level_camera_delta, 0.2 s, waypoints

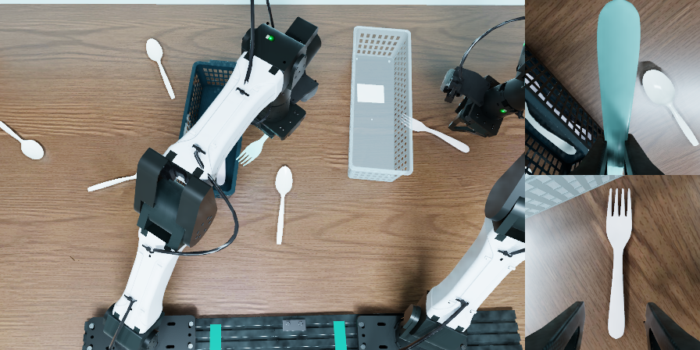R 396 814 402, -30 94 15, 48 1 88, 38. L 16 766 354, 0 100 -2, 76 -1 -65, 11. Camera 909, 0 95 33, 100 0 0

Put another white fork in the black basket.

R500500500500500500501 L447488546505457491493
